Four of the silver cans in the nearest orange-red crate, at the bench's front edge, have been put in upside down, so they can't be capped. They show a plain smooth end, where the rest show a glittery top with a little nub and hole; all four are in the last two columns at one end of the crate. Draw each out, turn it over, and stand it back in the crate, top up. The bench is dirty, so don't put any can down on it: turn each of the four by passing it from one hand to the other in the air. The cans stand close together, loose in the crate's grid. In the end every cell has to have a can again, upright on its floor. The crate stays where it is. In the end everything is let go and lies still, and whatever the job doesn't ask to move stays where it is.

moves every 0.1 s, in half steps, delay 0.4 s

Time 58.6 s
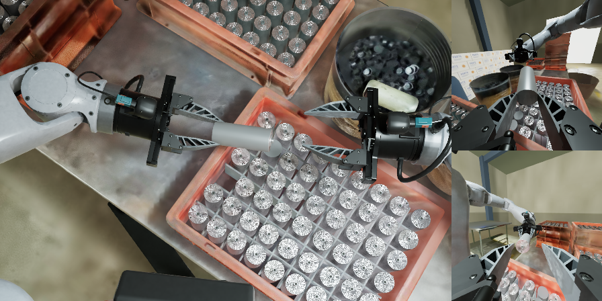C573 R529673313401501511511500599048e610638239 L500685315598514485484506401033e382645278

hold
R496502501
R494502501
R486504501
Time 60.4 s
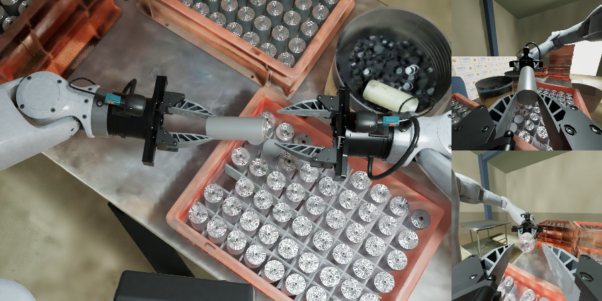C573 R519676314401502512512499599048e609639244 L498685316599505489489500401033e382646277

R489504496
R491504496
R491504498
R491504498
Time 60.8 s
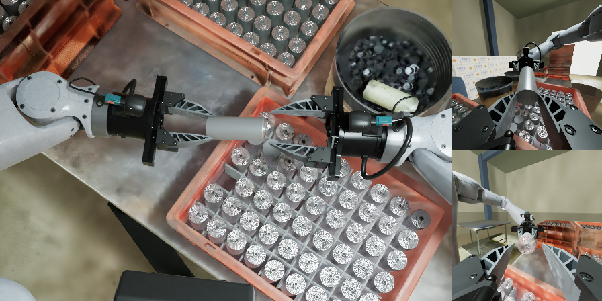C573 R517676315401502511511499599048e609639245 L498685316599505489489500401033e382646277

R489504498
R489502498
R489502496
R491504496
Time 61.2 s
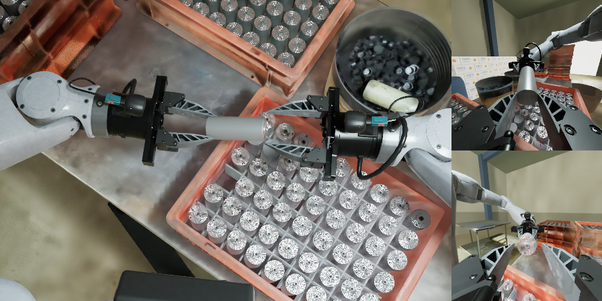C573 R516677315401502511511499599048e609639246 L498685316599505489489500401033e382646277

R491504498
R491504498
R493502497
R495502497
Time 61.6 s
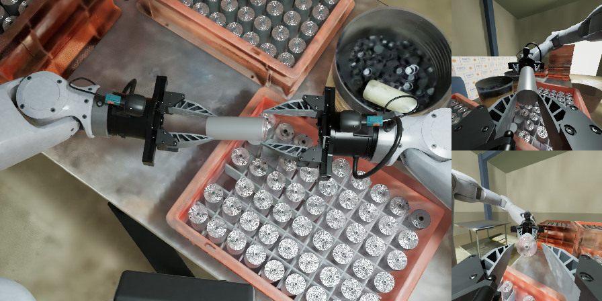C573 R514677315401502511511499599048e609639247 L498685316599505489489500401033e382646277

R497502497
R497502497
R497502497
hold
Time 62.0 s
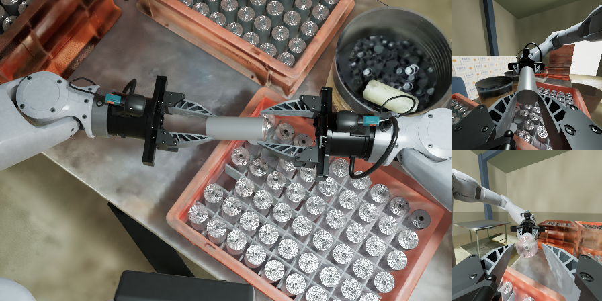C573 R513678315401502511511499599048e609640248 L498685316599505489489500401033e382646277

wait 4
R500500500498500500472
R500500500498500500472
R500500500500500500484
R500500500500500500490
R500500500500500500490
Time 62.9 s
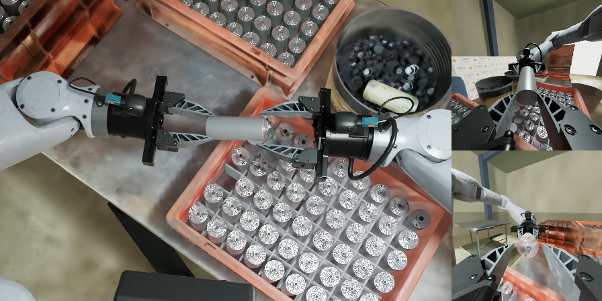C573 R513678315401501511511500599043e609640248 L498685316599505489489500401033e382646277

R500500500500500500490
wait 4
L500500500500500500516
L500500500500500500516
L500500500500500500512
hold
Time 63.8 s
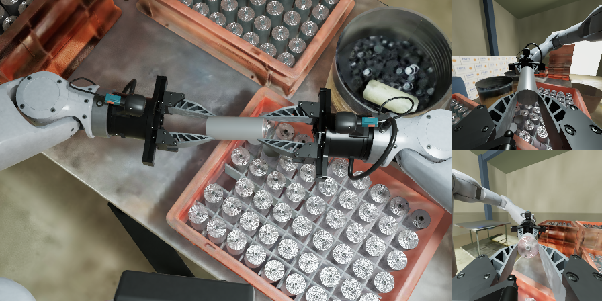C573 R513678315401501511511500599032e609640248 L498685316599505489489500401033e382646277

hold
hold
hold
L498502500
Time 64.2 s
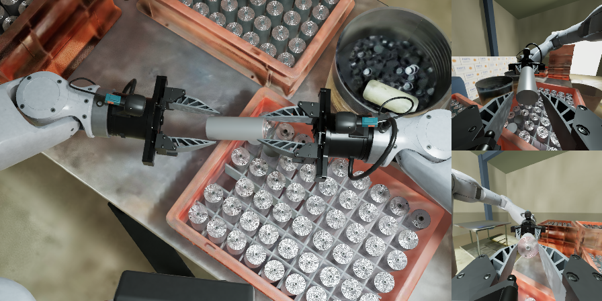C573 R513678314401501511511500599032e609640248 L498685316599505489489500401047e382646277

L494502501
L488504503
L482506504
L481508505
L479508505
R491506498499500494490 L475510506
R482512494499500486490 L471512507
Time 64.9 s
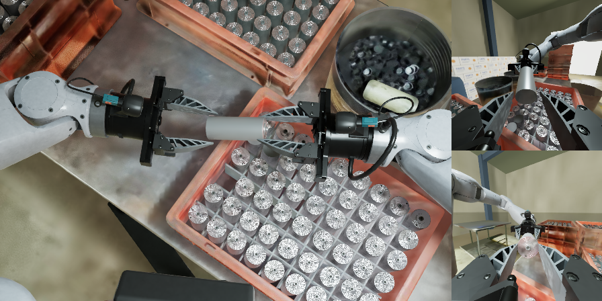C573 R513678314401501511511500599032e609640248 L497685316599505489489500401047e382646276

R482508494499500488490 L475512506498496500500
R484506493499500486490 L481510505
R482512494499500480490 L482510502498494500500
R482508494499500478490 L482510504500494498500
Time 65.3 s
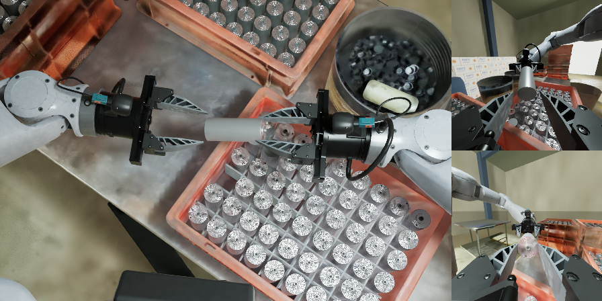C573 R511679314401505511511500599032e609640248 L492685317599505488488501401047e380646274

R482508494498500476490 L482510502500494498500
R485506495500498475490 L482510502498494500500
R485504497501498477490 L480508503498492500500
R485506497501500477490 L484508502500492500500
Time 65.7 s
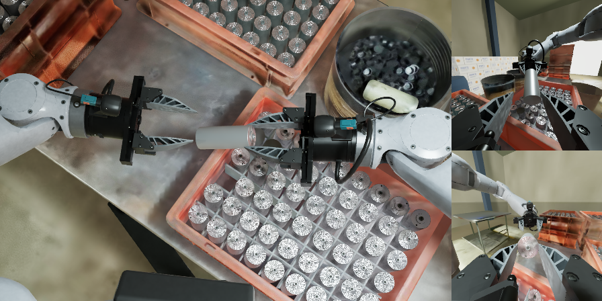C573 R507682313402518511511501599032e609638247 L489687317600505491491501400047e379645272

R485508495498498476490 L484508502500494500500
R485506495498498476490 L488506501498494499500
R485506497501498477490 L490506500498494499500
R489502498501498487490 L496506499
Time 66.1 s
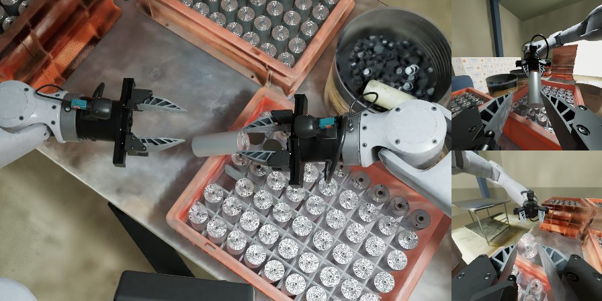C573 R505685311407535510511501599032e609636248 L485688318600504496496501400047e378645270

R492502500501498487490 L496504499500496500500
R492508500500500482490 L496504499
R491504498501500485490 L496506499498496500500
R491504498501498485490 L496506501
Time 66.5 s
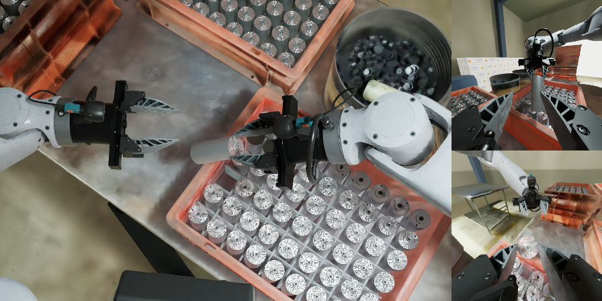C573 R502688310414550509510501599032e608634250 L483688318600503499499500400047e377644268

R494506499500498484490 L496504499500496498500
R492504500501498485490 L494504499500494498500
R494504499500498482490 L494506499
R496504499499498478490 L494506499498494500500
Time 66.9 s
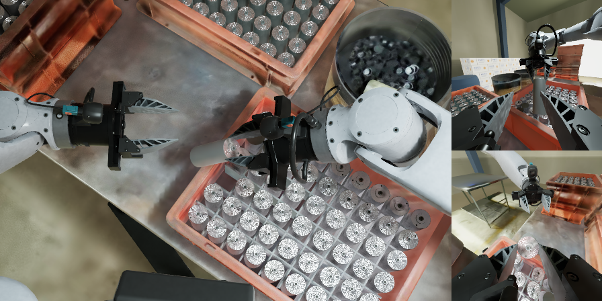C573 R501690310419558508510500599032e607632253 L482688319600503502502501400047e377644267

R494502501500498475490 L494506499500494500500
R494502501500498475490 L493506497500494500500
R494500499499498478490 L494504499498494499500
R496502499498498476490 L494504499498494499500
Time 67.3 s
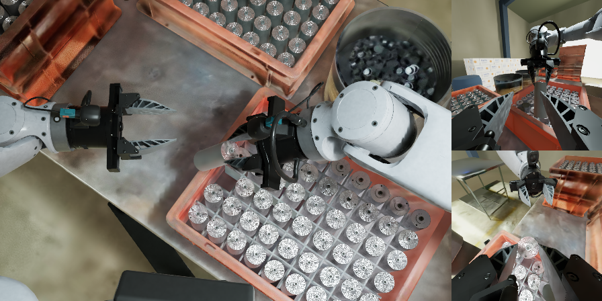C573 R500692309428570507510501600032e605630257 L481689319600502505505500400047e376644265

R496502501500498475490 L494506501500494500500
R495502503500498475490 L494506499500494500500
R497502505500498475490 L494504499498494499500
R497502505500498475490 L496504499
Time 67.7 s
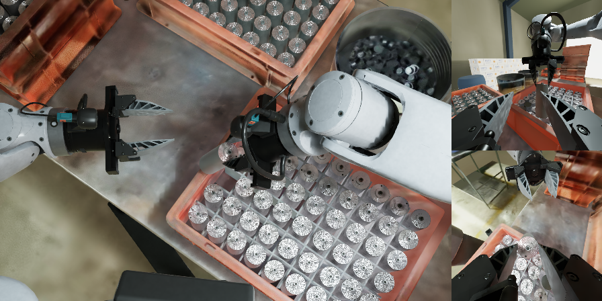C573 R500694309442581505510501600032e601626264 L480689319600502509509500400047e375643263

R497502505499498478490e455448535 L496504499
R497504503499498478490e450440532 L498504499
R502504508500498475490 L498504499500498500500
R501502506502500481490
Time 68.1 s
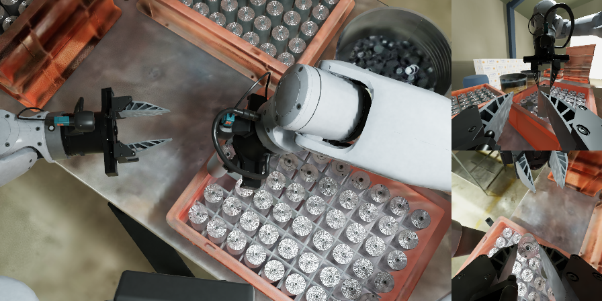C573 R500695309458590503509501600032e595620272 L479689319599501512512500401047e375643262

R499500504502500489490e469460507
R499500502e471454501
R504498507
R504498507
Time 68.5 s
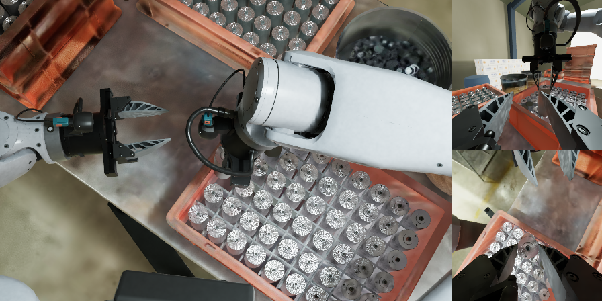C573 R500696309472596502508501600032e587612277 L479689319599501513513500401047e375643262

R501498504
R499498504
R499498504
R501498504
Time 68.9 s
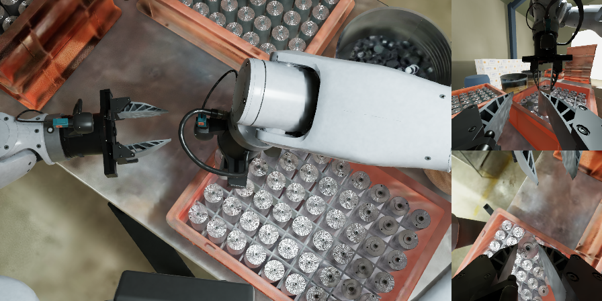C573 R500697309475597502508500600032e583606278 L479690319599501514514500401047e375643262

R501498504
R501498504
R501498504
R501498504
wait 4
R500504500
R501510498
R501514498e484478500
R501516496e478470501
R504516499
R501518498
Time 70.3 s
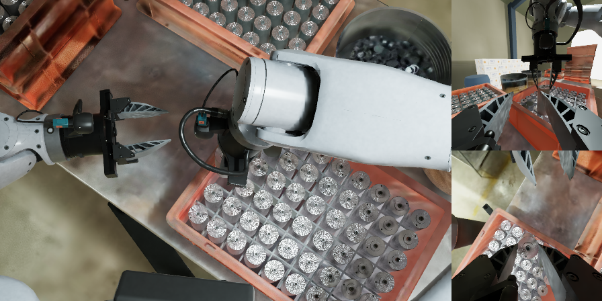C573 R500697309475597502508500600032e582605278 L479690319599501514514500401047e375643262

R499520496
R499524494e479488509
R499524494e475484508
R503522497
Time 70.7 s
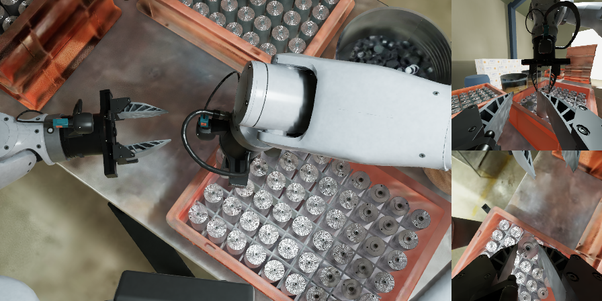C573 R500699310475597503509499600032e580602278 L479690319599501514514500401047e375643262

R501520498
R499518496
R499518496
R499520496e486500509
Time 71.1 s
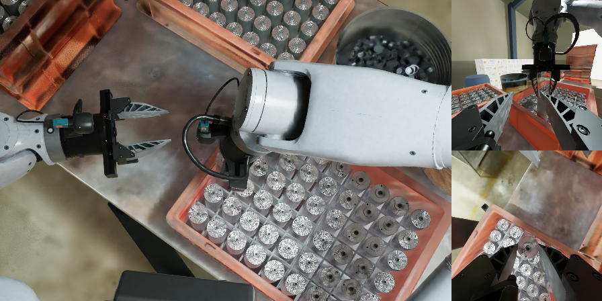C573 R500703309475597502509500600032e578601279 L479690319599501514514500401047e375643262

R499524496e484500510
R501522498
R500520498
R500522498
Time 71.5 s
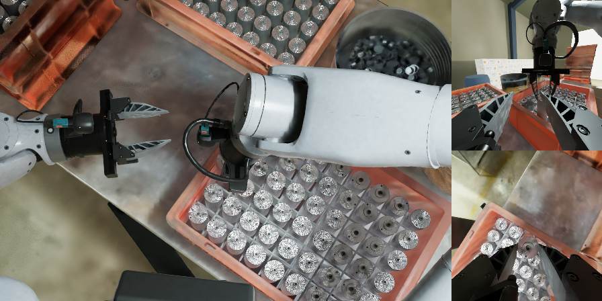C573 R500707309475597502509500600032e577602281 L479690319599501514514500401047e375643262

R500524498
R499520496
R499520496
R499520496
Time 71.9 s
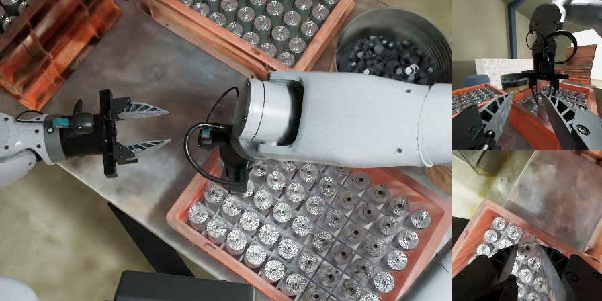C573 R500710309475597503509500600032e575603282 L479690319599501514514500401047e375643262

R499522496
R499524496
R499524496
R501524496
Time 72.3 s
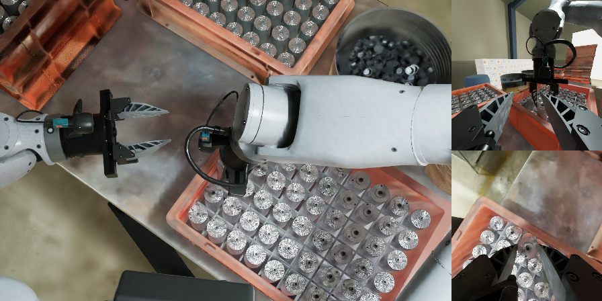C573 R500714309475597503509500600032e574605284 L479690319599501514514500401047e375643262

R499522496
R499518496
R499516496
R500516498
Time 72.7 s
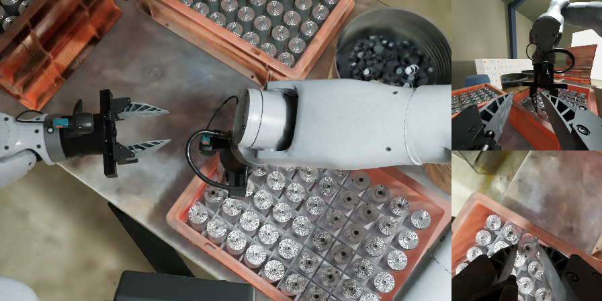C573 R500718309475597503509500600032e574607286 L479690319599501514514500401047e375643262

R500516498
R499514496
R499514496
R499514496
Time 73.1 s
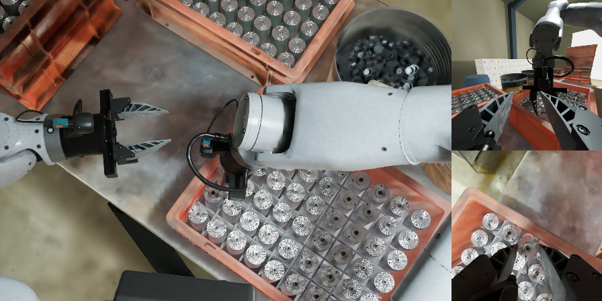C573 R500721309475597502509500600032e573609287 L479690319599501514514500401047e375643262

R500512498
R500510498
R500510498
R499510496
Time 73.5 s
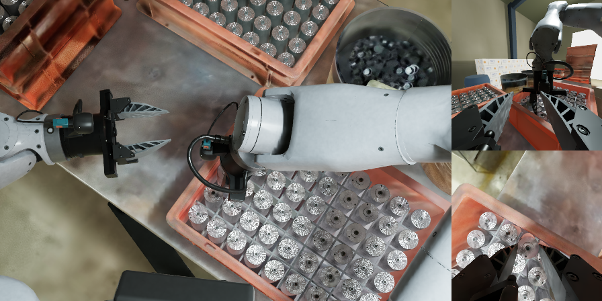C573 R500724309475597502509500600032e573611288 L479690319599501514514500401047e375643262

R499510496
R499510496
R500510498
R498510499
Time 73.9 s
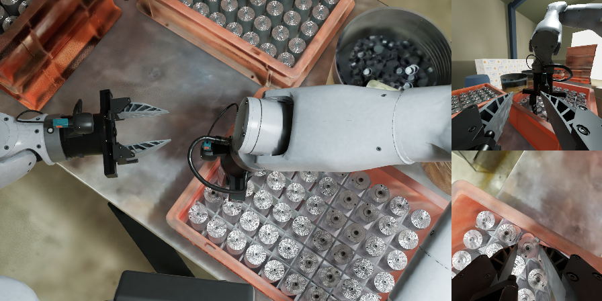C573 R500725309475597502509500600032e572612288 L479690319599501514514500401047e375643262

R497510497
R499510496
R499510496
R500506498
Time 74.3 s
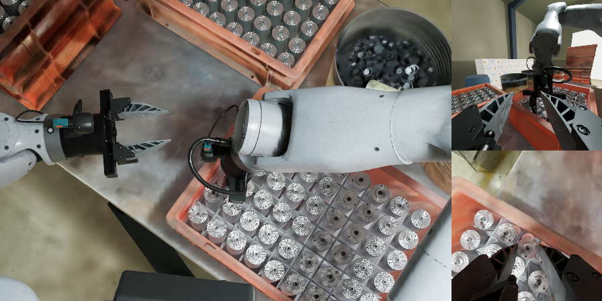C573 R500727309475597502509500600032e572613289 L479690319599501514514500401047e375643262

R499504496
hold
hold
hold
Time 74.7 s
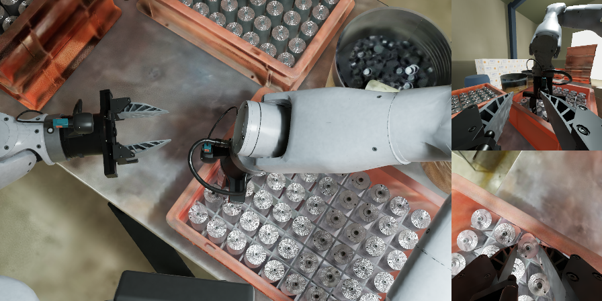C573 R500728309475597502509500600032e572613289 L479690319599501514514500401047e375643262

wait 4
R500500498498500499514
R500500500498500499510
R500500502500500500506
R499498506
R499498504
R499498504
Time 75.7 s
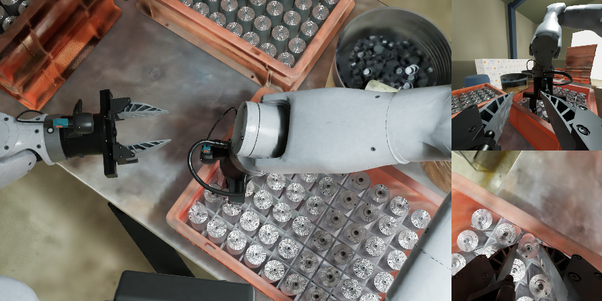C573 R500729308476597501508501600038e571614290 L479690319599501514514500401047e375643262

R499486504 L502500501
R499474504 L504500501
R499476504
R504476509 L506500501
R511474510 L509500502
R513476511 L509500502
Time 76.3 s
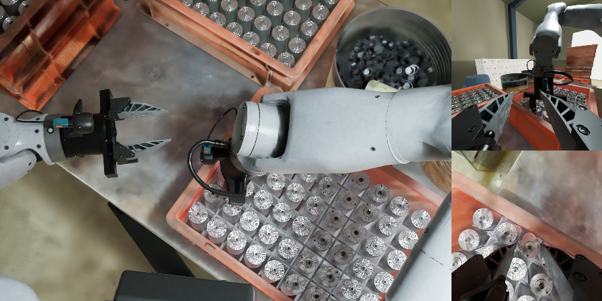C573 R500728308476597501508501600041e571613289 L479690319599501514514500401047e375643262

R520484514501500498500 L513500503500504500500
R526492516501498496500 L517500504500506500500
R518494514 L511500504
R518494516501498494500 L512500506500504498500
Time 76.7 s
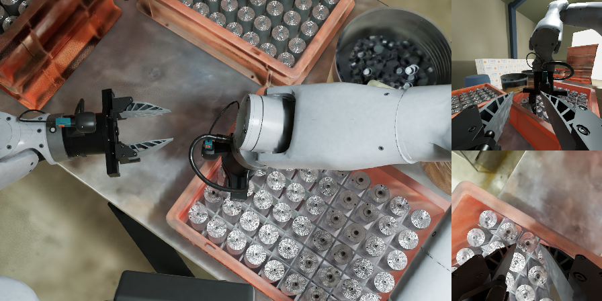C573 R501723309475597501508501600041e573610287 L480690319599501514514500401047e375643262

R524496517500496490500 L518500508
R528496522501494487500 L522500507502506500500
R528496522501494487500 L522500507502506500500
R527496520504494489500 L521500510502506500500
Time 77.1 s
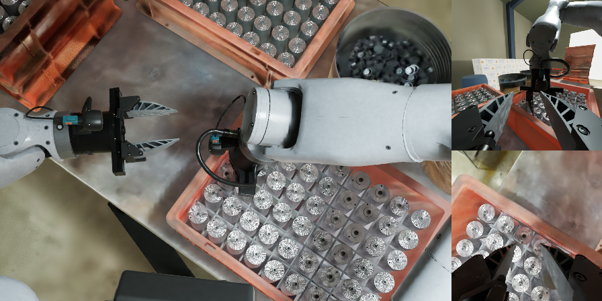C573 R505722311477597501506501600041e573608286 L482690320599501511511499401047e376644265

R525496519504494489500 L520500508500506498500
R522496515501494487500 L518498508500506498500
R521498518501496487500 L518500506
R520498516502496489500 L516498507502504500500
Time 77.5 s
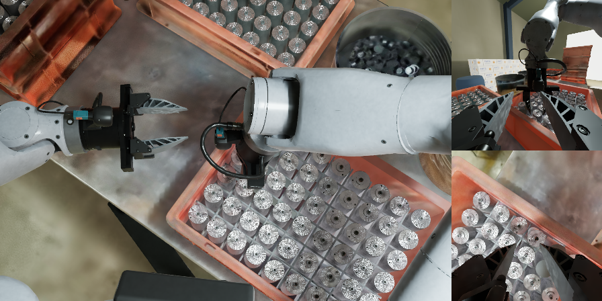C573 R510722314485599500502501600041e571606287 L486691321600500507507500400047e378646269

R520498514500496492500 L514498507
R517496512500496492500 L512498507502504500500
R509496510 L507500504
R509496510501498496500 L507500504500504500500
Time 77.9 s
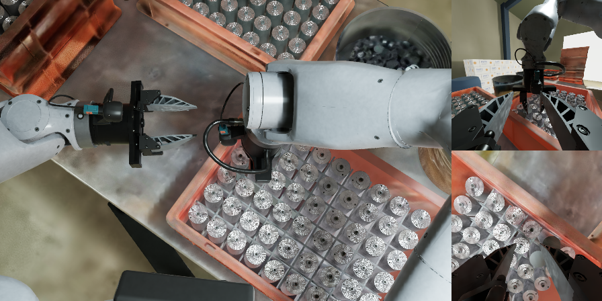C573 R513722316492600500498500600041e568604287 L490691321600499504504499400047e380647272

R511498510 L507498504500506500500
R511498512503498495500 L510498506500506500500
R511498510 L508498506501506498500
R510498508501498496500 L507498504
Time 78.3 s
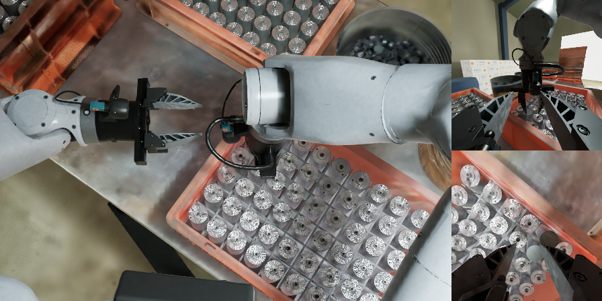C573 R516722318497600499495501600041e565603288 L492691322600499502502500400047e381648275

R510498508 L505500505500504500500
R508498508501498498500 L505500503
R508498508 L505498505500504500500
R508496508501500498500 L507498504
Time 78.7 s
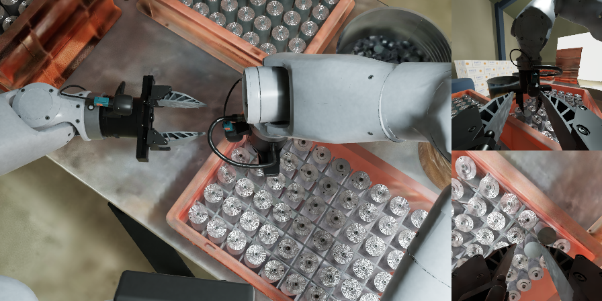C573 R518722319500600500493500600041e565603288 L493691322600498497497500400047e383649277

R508496508501500496500 L505498505501504498500
R508496508 L505498503
R508498508501498496500 L505498505502504500500
R506498507 L505498503
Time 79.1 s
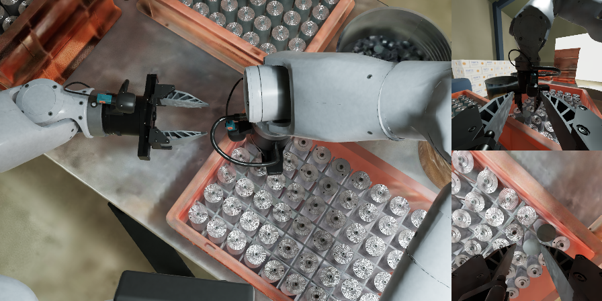C573 R520722319501600500492500600041e564603288 L494691322600498495495499400047e384650279

R506498507 L505498505500502500500
R508500506 L505498503500504500500
R508500506 L505498503
R506500507 L505498505500504498500
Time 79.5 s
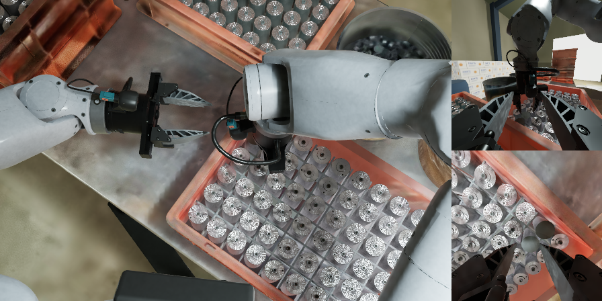C573 R521722320503600500491500600041e563602288 L495691323600497492492500400047e385650281

R503500505 L503498503
R503498503 L501500504
hold
hold
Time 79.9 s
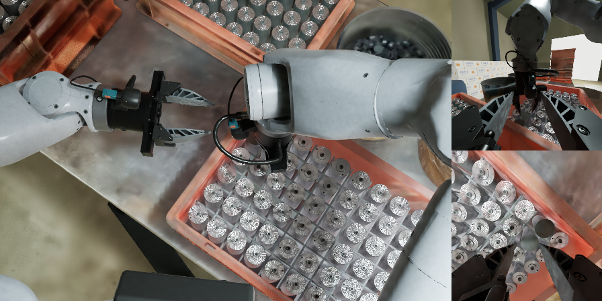C573 R522723321504600500491500600041e563602288 L496691323599497490490500401047e386651282

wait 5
R501504504
R501508504
R500510500
R500512498
R500512498
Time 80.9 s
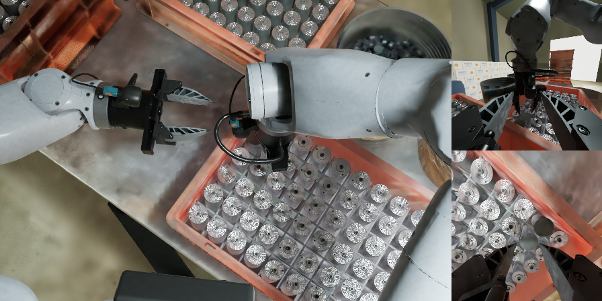C573 R522722321504600500491500600041e563602288 L496691323599496489489499401047e387651283

R500510498
R498510499
R498510499
R498510499
